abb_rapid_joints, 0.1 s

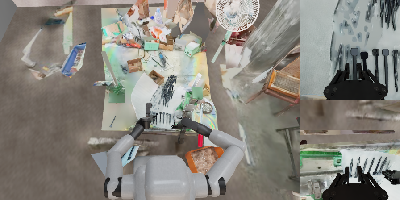R joints 59 46 -90 -94 -49 -32 46, 393 -147 99, 14 22 -97, -3 98 22, 18. L joints -35 12 60 -60 -77 28 32, 531 30 26, 50 -21 -84, -11 -98 18, 18. Camera 54 48 1408, 42 0 -91, -2 -100 -1
T_ROB_R: MoveAbsJ [58.7,46.2,-89.7,-94.3,-49.0,-31.5,46.4], vmax, fine, tool0;
T_ROB_R: g_MoveTo 18.1;
T_ROB_L: MoveAbsJ [-35.3,12.5,59.9,-59.5,-77.0,27.6,32.0], vmax, fine, tool0;
T_ROB_L: g_MoveTo 18.1;

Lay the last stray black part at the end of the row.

T_ROB_R: g_MoveTo 18.9;
T_ROB_L: MoveAbsJ [-31.8,20.8,58.8,-72.1,-78.8,30.5,35.5], vmax, fine, tool0;
T_ROB_L: g_MoveTo 18.9;
